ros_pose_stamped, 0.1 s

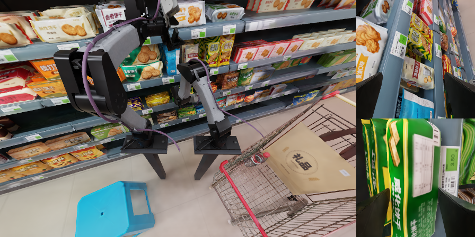R 461 -20 -212, 78 -39 -49, -59 -20 -78, 66. L 342 11 271, 44 -90 -6, -75 -32 -58, 87. Camera -259 8 441, 61 2 -79, 1 -100 -1
right_pose: {position: {x: 0.4608, y: -0.0204, z: -0.2121}, orientation: {x: -0.609, y: 0.613, z: -0.478, w: 0.159}}
right_gripper: {position: 0.0665}
left_pose: {position: {x: 0.3417, y: 0.0114, z: 0.2715}, orientation: {x: 0.469, y: -0.558, z: 0.664, w: 0.168}}
left_gripper: {position: 0.0870}

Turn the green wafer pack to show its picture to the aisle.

right_pose: {position: {x: 0.4591, y: -0.0201, z: -0.2124}, orientation: {x: -0.610, y: 0.614, z: -0.475, w: 0.158}}
right_gripper: {position: 0.0546}
left_pose: {position: {x: 0.3416, y: 0.0115, z: 0.2712}, orientation: {x: 0.470, y: -0.558, z: 0.664, w: 0.168}}
